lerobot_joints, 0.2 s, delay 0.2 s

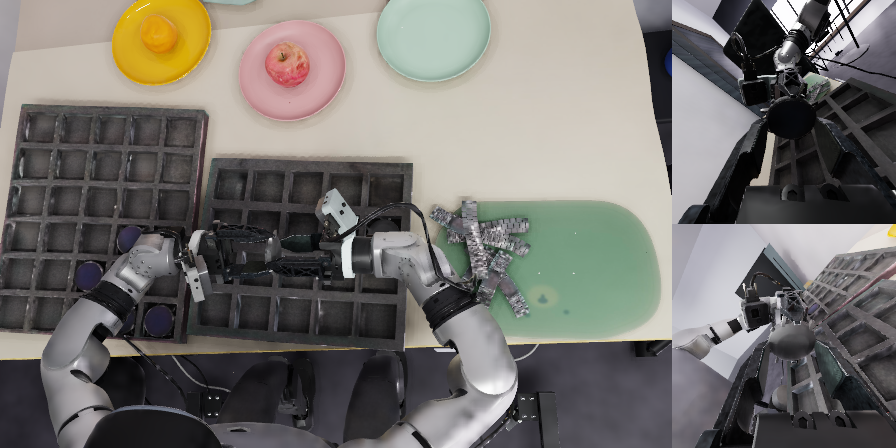R joints -54 -53 48 9 92 34 51, 272 -6 142, 2 100 -1, 69 -2 -72, 48. L joints -56 50 -64 28 -34 -61 -40, 276 8 140, 0 -100 -2, -72 1 -70, 47. Camera 147 -203 867, 22 16 -96, 2 -99 -16
{"right_j1.pos": -54.3, "right_j2.pos": -52.6, "right_j3.pos": 47.6, "right_j4.pos": 9.4, "right_j5.pos": 92.5, "right_j6.pos": 34.1, "right_j7.pos": 51.1, "right_grip.pos": 58, "left_j1.pos": -55.6, "left_j2.pos": 49.5, "left_j3.pos": -63.6, "left_j4.pos": 28.0, "left_j5.pos": -34.4, "left_j6.pos": -61.3, "left_j7.pos": -39.7, "left_grip.pos": 58}

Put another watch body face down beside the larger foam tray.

{"right_j1.pos": -54.3, "right_j2.pos": -52.4, "right_j3.pos": 47.4, "right_j4.pos": 9.4, "right_j5.pos": 92.4, "right_j6.pos": 34.3, "right_j7.pos": 51.1, "right_grip.pos": 45, "left_j1.pos": -56.0, "left_j2.pos": 49.2, "left_j3.pos": -63.6, "left_j4.pos": 28.8, "left_j5.pos": -35.0, "left_j6.pos": -61.5, "left_j7.pos": -41.0, "left_grip.pos": 71}
